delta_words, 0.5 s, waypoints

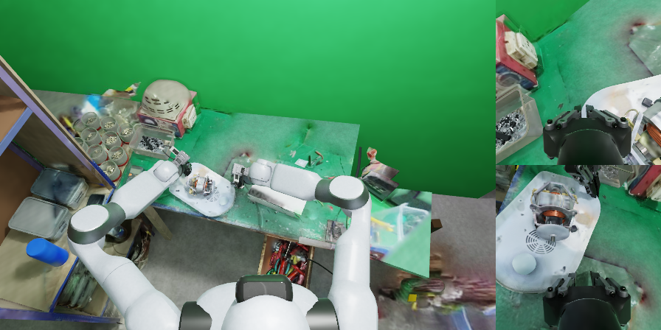R -55 1264 610, -42 85 33, 17 -28 94, 30. L -251 1246 681, 14 80 58, 74 30 -60, 9. Camera 1282, 1 88 48, 100 -1 0

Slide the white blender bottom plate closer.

R left 3 away 4 tipaway 0 close 1 L left 7 down 11 away 19 tipnear 11 cw 8 tipleft 5 open 1
